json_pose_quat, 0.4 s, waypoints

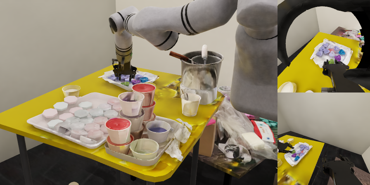R 528 -429 154, 78 29 -55, 36 -93 2, 62. L 538 -65 46, 37 -49 -79, -86 -50 -9, 37. Camera -139 820 462, 52 -75 -40, -82 -57 0
{"right": {"position": [0.528, -0.429, 0.154], "rotation": [0.077, -0.865, -0.169, -0.466], "gripper": 0.062}, "left": {"position": [0.538, -0.065, 0.046], "rotation": [0.123, 0.813, -0.484, 0.300], "gripper": 0.037}}

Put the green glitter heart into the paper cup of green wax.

{"left": {"position": [0.542, -0.072, 0.037], "rotation": [0.124, 0.813, -0.484, 0.300], "gripper": 0.036}}
